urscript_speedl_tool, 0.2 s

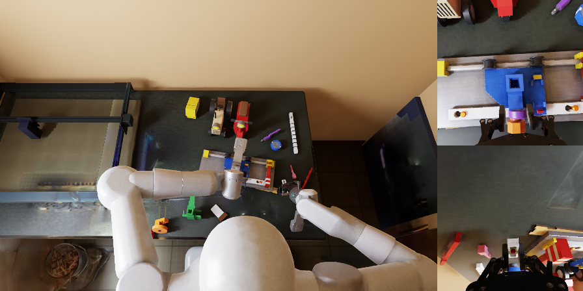R 276 1155 347, -6 87 48, -99 -1 -11, 13. L 66 1109 397, 9 87 48, 98 0 -17, 31. Camera 1191, 0 91 42, 100 0 0

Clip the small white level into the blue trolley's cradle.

speedl(in_tool([-0.009, -0.003, -0.007, 0.00, -0.02, -0.01]), a=5) # right
rq_move(255) # right
speedl(in_tool([0.000, 0.000, 0.000, 0.00, 0.00, 0.00]), a=5) # left
rq_move(141) # left
